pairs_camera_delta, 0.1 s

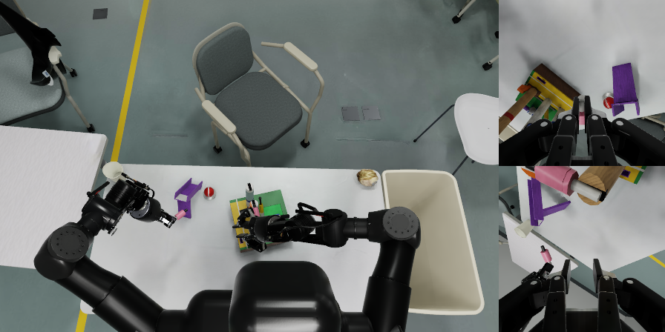R -34 204 1091, -65 18 74, 34 94 7, 30. L -258 178 1154, 35 36 86, -75 -44 49, 8. Camera 1372, 0 -41 -91

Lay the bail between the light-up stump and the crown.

R: position x=-5 y=+0 z=+3 rotation rx=+1.0 ry=+0.5 rz=-1.4 grip=+1 | L: position x=+19 y=+7 z=-5 rotation rx=-0.4 ry=+1.3 rz=+2.0 grip=-8
